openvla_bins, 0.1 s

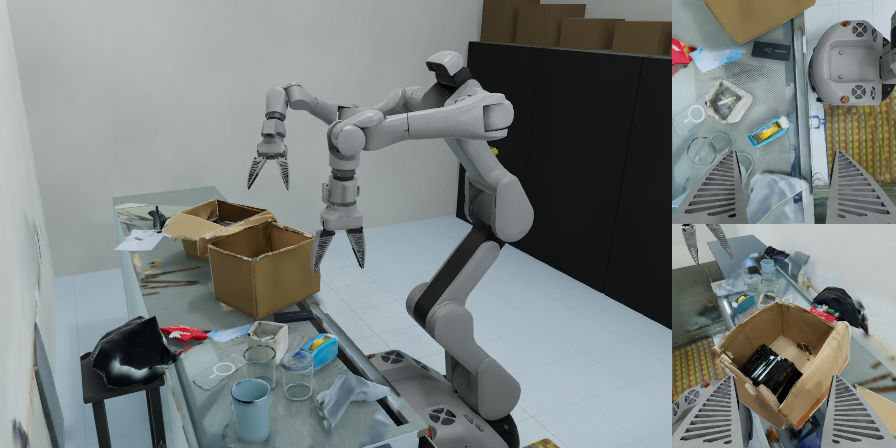R -224 -124 1979, -5 93 -37, -100 -3 7, 119. L 5 109 1517, -5 92 38, 93 -9 35, 118. Base. Camera 885, 0 -94 -34

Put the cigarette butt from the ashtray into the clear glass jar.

128 128 128 128 128 128 252 128 128 128 128 128 128 252 132 128 128
